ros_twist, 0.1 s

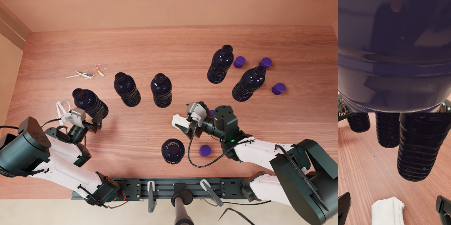R 270 -20 94, 48 78 -41, 85 -52 2, 91. L 317 346 74, 92 -37 -14, -37 -93 1, 75. Camera 58 28 787, 31 1 -95, -2 -100 -2

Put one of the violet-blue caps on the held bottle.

right_twist: {linear: {x: 0.000, y: -0.128, z: 0.017}, angular: {x: -0.07, y: 0.11, z: -0.60}}
right_gripper: {position: 0.091}
left_twist: {linear: {x: 0.000, y: 0.000, z: 0.000}, angular: {x: 0.00, y: 0.00, z: 0.00}}
left_gripper: {position: 0.069}
